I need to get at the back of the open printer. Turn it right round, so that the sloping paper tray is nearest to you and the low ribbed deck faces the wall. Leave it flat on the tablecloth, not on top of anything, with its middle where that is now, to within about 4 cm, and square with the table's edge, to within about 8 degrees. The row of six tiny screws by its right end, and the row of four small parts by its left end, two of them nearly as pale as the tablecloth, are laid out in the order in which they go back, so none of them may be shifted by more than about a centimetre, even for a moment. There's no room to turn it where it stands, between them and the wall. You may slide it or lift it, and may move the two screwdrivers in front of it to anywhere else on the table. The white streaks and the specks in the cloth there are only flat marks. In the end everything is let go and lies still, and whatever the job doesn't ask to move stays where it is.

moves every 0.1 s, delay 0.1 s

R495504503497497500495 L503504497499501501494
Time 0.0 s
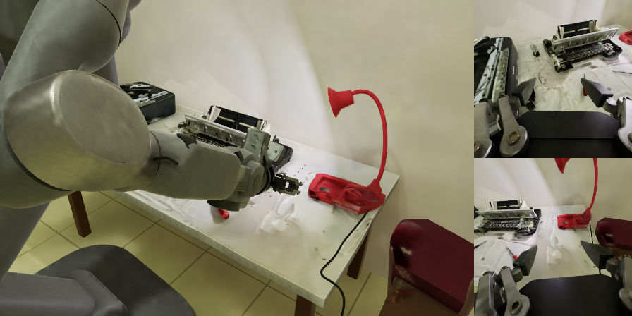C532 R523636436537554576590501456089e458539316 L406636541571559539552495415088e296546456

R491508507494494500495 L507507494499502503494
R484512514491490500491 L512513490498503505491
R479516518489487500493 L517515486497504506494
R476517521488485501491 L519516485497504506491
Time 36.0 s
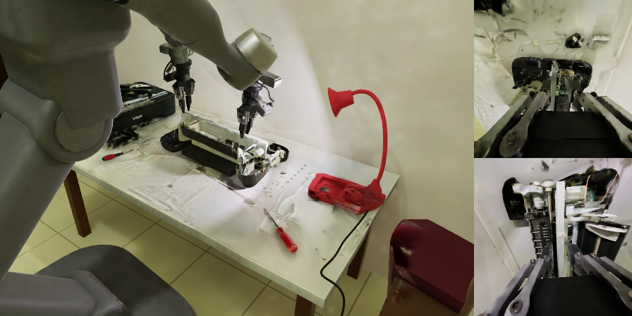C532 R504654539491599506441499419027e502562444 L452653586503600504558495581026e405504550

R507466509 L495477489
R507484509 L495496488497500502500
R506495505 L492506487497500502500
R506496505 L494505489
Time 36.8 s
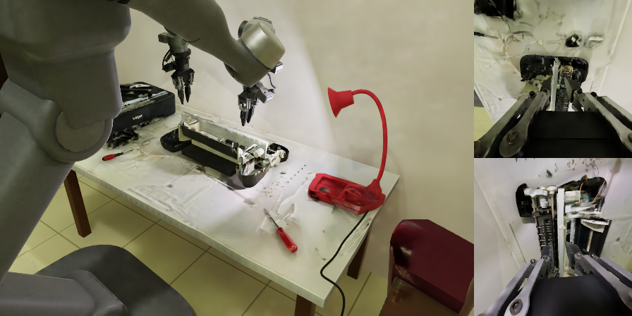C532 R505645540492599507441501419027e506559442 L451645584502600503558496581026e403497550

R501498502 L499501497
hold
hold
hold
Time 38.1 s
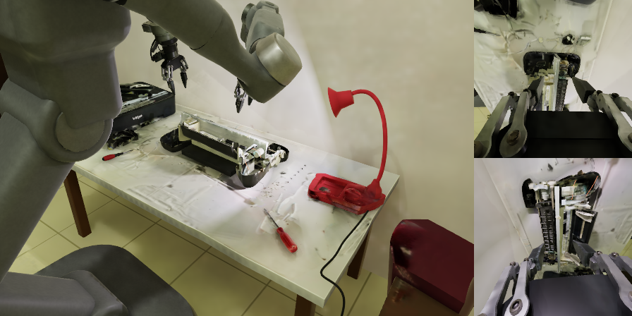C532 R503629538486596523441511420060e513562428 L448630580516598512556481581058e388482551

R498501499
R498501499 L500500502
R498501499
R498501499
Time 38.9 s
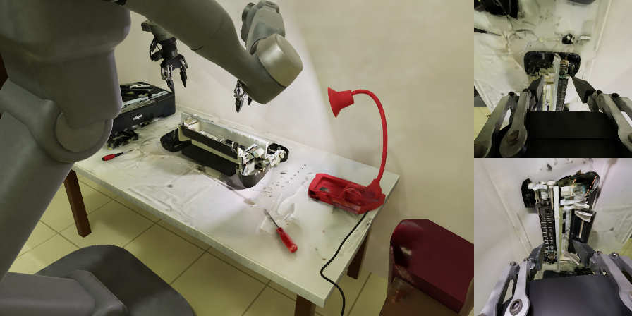C532 R502629537486596523440510420060e513562427 L448630579516598512557481580058e388481551

hold
hold
hold
hold
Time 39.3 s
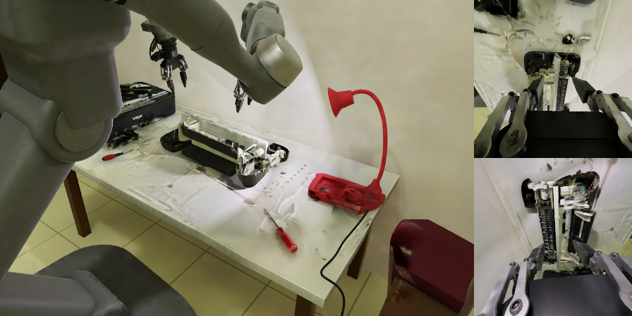C532 R502629537486596523440510420060e513562427 L448630579516598512557481580058e388481551

hold
hold
hold
hold
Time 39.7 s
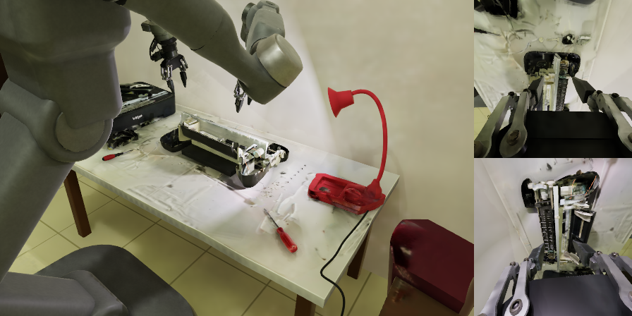C532 R502629537486596523440510420060e513562427 L448630579516598512557481580058e388481551

done
